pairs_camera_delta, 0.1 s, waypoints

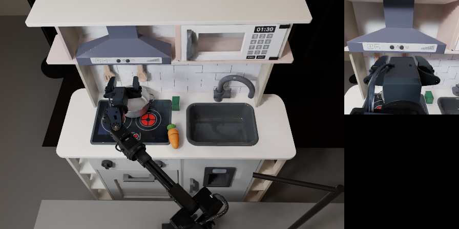R -128 -88 793, 3 -80 59, 100 -1 -6, 50. Camera 864, -3 -57 -82

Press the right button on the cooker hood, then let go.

position x=+1 y=+2 z=-7 rotation rx=+0.6 ry=-0.5 rz=+0.1 grip=+1
